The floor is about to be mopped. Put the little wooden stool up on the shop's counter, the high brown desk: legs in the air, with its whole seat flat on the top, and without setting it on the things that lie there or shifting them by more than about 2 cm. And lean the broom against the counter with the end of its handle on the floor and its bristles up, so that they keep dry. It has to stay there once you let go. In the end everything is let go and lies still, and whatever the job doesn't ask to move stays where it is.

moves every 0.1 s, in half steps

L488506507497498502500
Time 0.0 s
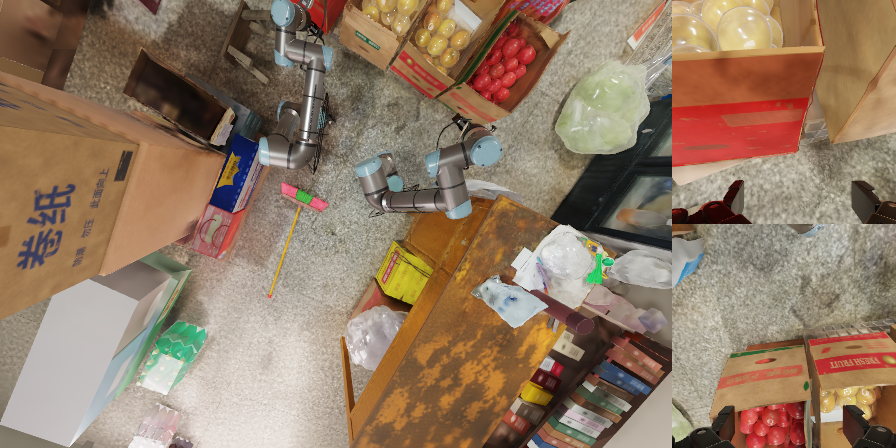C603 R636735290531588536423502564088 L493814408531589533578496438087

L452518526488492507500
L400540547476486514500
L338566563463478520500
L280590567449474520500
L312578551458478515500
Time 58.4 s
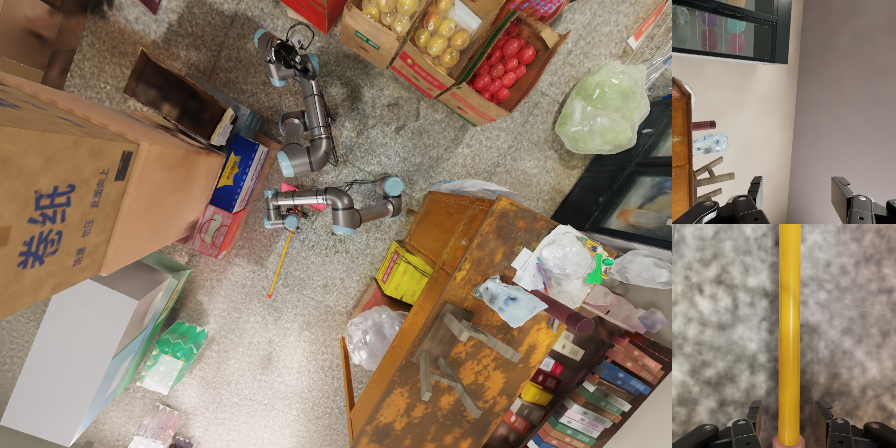C603 R461905184502600503406501534048 L492734332560442445453419535060

R500508500
R500508500
R500508500
R500508500
R500508500
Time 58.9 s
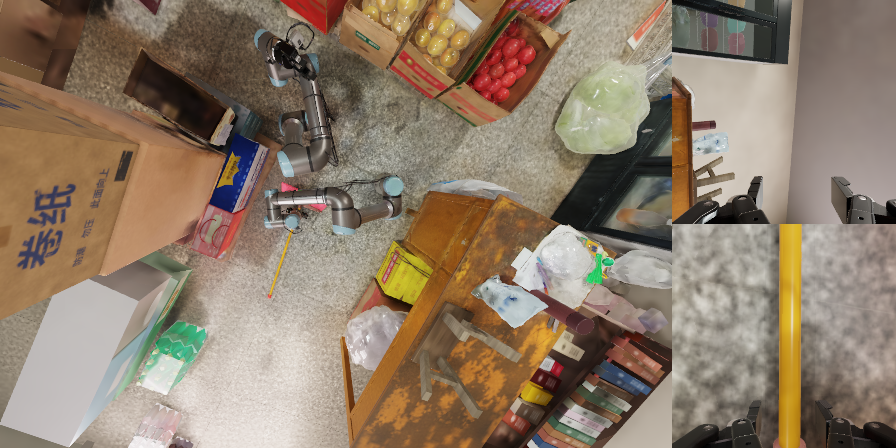C603 R461906184502600503406501534048 L492734332560442445453419535060

R500508500
R500508500
R500506500
R500504500
hold
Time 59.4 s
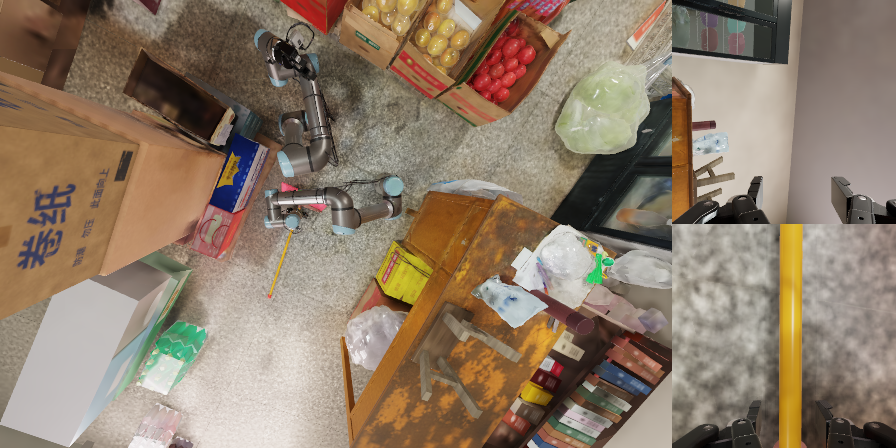C603 R461907184502600503406501534048 L492734332560442445453419535060

hold
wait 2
R500500500499500503460
R500500500499500503460
R500500500498500501460
R498496501
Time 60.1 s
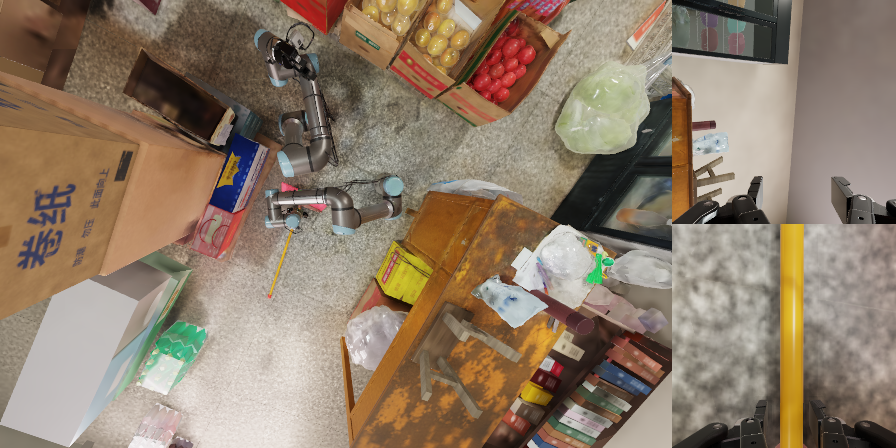C603 R462908184501600503406500534031 L492734332560442445453419535060

R497494499500500500462
R498496501500500500476
R498496501500500500481
R498498501500500500481
R498498501500500500481
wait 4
R502492499
R502482499
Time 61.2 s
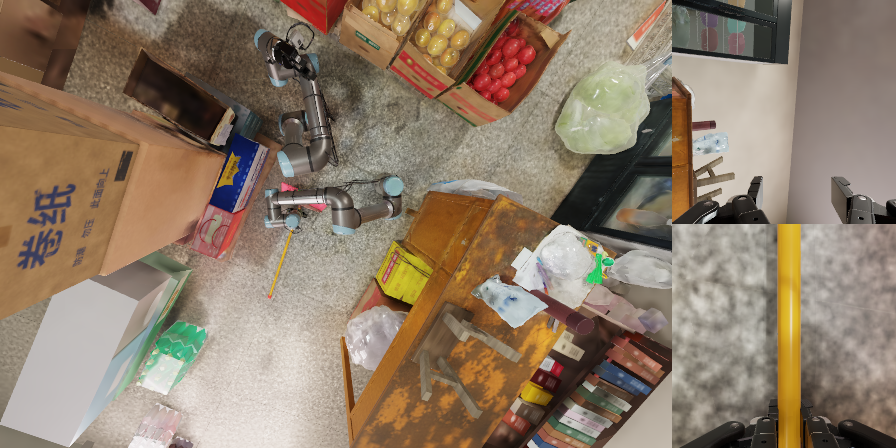C603 R461907184501600502406500534019 L492734332560442445453419535060

R500472500
R500464500
R500460500
R501458502
R501458502
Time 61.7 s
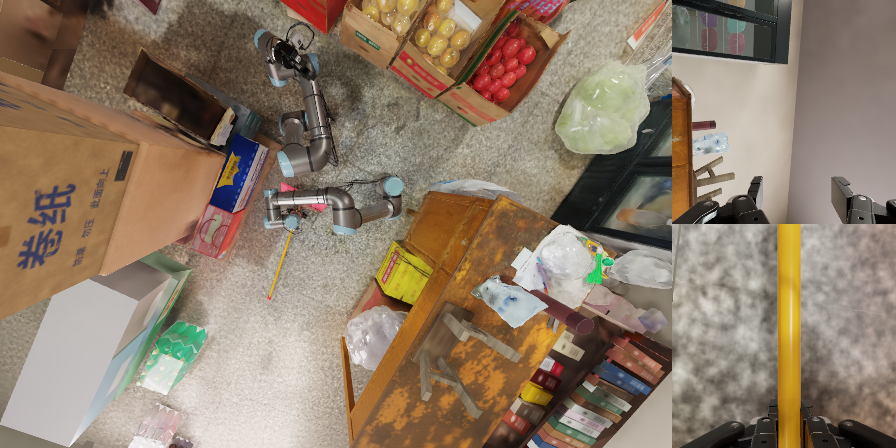C603 R461902184501600502406500534019 L492734332560442445453419535060

R501458502
R500468500
R500478500
R500486500
R500492500
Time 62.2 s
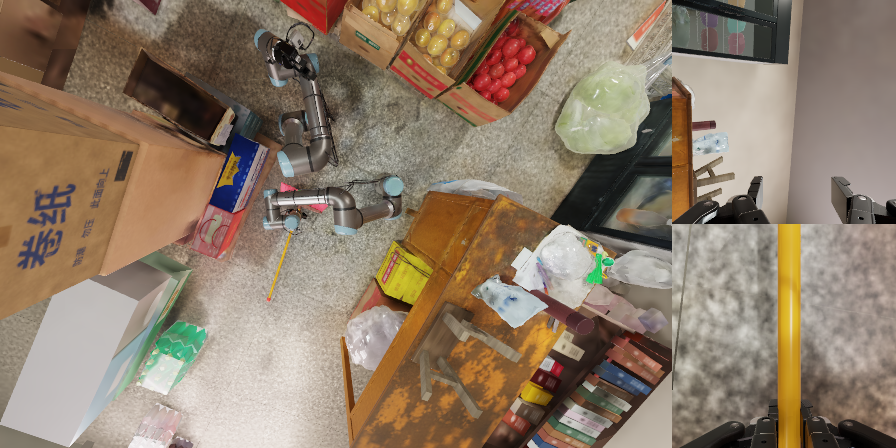C603 R461898184501600502406500534019 L492734332560442445453419535060

R500496500
hold
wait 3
R506490494498502501490
R523462475491510496490
R549416446481522491490
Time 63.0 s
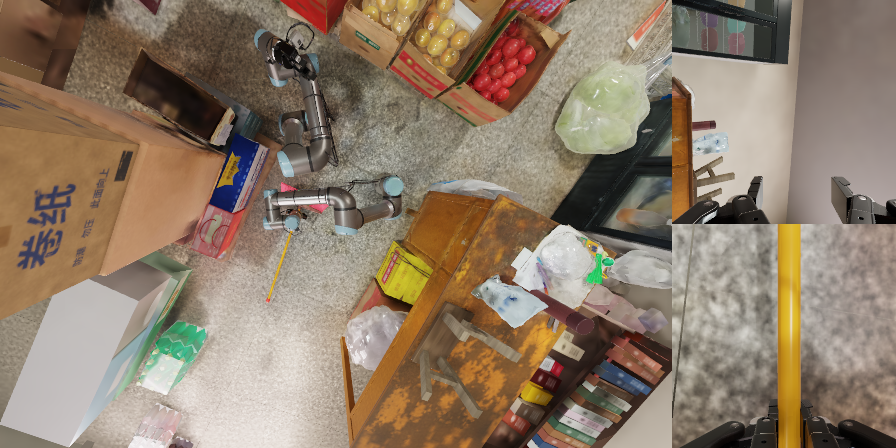C603 R462896183501600501406501535019 L492734332560442445453419535060

R584358414470536481490
R621296378458550469490
R604326397465542472490
R632280378458552464490
R600334409469540472490
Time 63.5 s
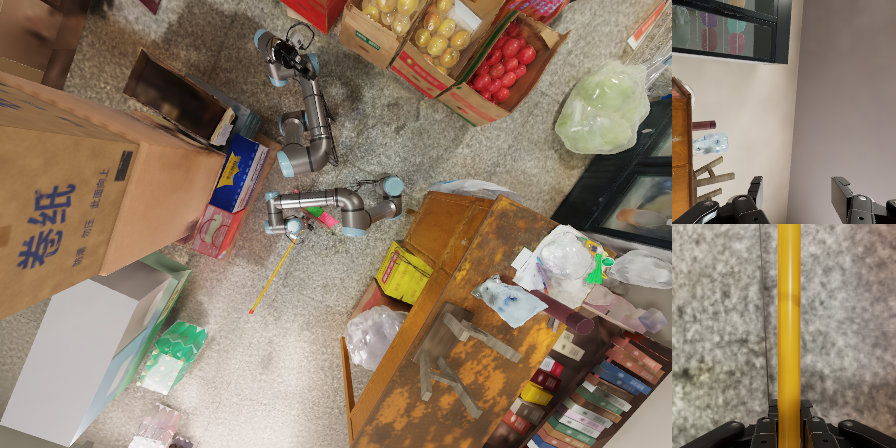C603 R475874170511598484416518551019 L492734332560442445453419535060

R632280385463552461490
R603330411473540470490
R639268388465554456490
R610318415473542465490
R643256393466554450490
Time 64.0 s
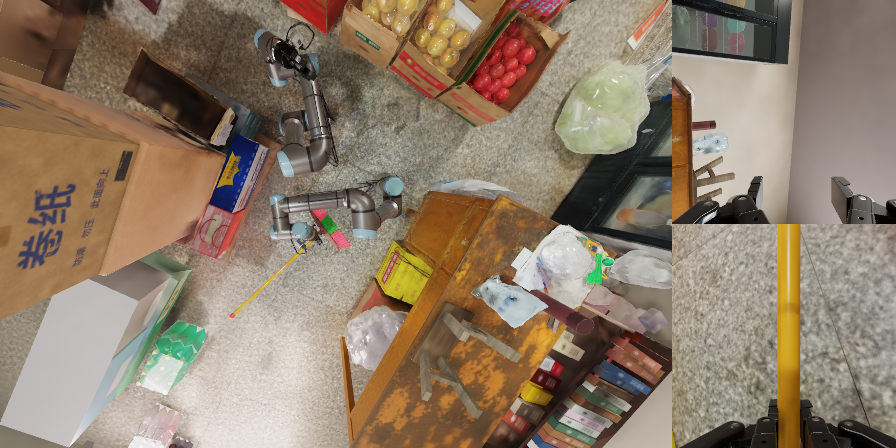C603 R494841154523590462438544565019 L492734332560442445453419535060

R612310418474542460490
R643254400469554447490
R610310423477540458490
R637260410472550445490
R605318434479538457490
